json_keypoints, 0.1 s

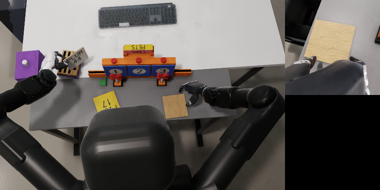R 391 -216 39, -30 43 -85, 92 36 -14, 67, tips -22 76 170, -24 156 176, -27 102 120, -46 104 116, -64 103 111. L 543 308 167, 39 -51 -76, 79 61 -1, 4, tips -5 99 162, -4 129 171, 7 100 122, 26 105 118, 44 108 116. Camera 55 -34 1146, 31 1 -95, -2 -100 -2
{"right": {"points": [426.6, -267.5, 141.4, 350.8, -231.9, 45.1, 430.7, -200.6, 32.8], "thumb": [-22.2, 76.3, 169.9], "index": [-23.7, 155.7, 175.6], "middle": [-26.9, 101.6, 120.2], "ring": [-45.5, 103.9, 115.8], "little": [-63.9, 102.6, 111.1]}, "left": {"points": [495.7, 370.0, 258.5, 552.4, 315.6, 167.1, 533.7, 301.0, 167.2], "thumb": [-5.2, 98.6, 161.9], "index": [-4.1, 128.7, 170.8], "middle": [6.6, 99.6, 121.8], "ring": [25.7, 105.2, 117.9], "little": [44.3, 108.3, 115.5]}}

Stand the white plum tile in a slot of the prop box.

{"right": {"points": [426.7, -267.5, 141.5, 347.8, -233.0, 45.7, 433.9, -199.4, 32.4], "thumb": [-22.2, 76.8, 169.8], "index": [-23.7, 155.1, 175.7]}, "left": {"points": [492.7, 369.0, 259.9, 556.1, 323.0, 168.5, 542.5, 308.4, 168.5], "index": [-4.1, 128.6, 170.8]}}
